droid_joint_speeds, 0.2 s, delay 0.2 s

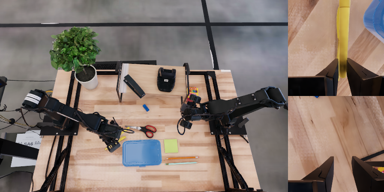R joints 9 64 40 -44 29 20, 52 -214 132, 44 39 -81, 88 -37 30, 21. L joints -15 88 48 -37 6 -54, -101 186 58, -16 -18 -97, -78 -58 23, 8. Camera -291 14 1051, 42 -1 -91, -1 -100 1

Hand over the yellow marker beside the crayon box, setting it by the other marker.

[-0.37, -0.17, -0.03, -0.09, -0.28, 0.03, 0.75, -0.14, 0.07, -0.03, -0.10, -0.12, -0.03, 1.00]
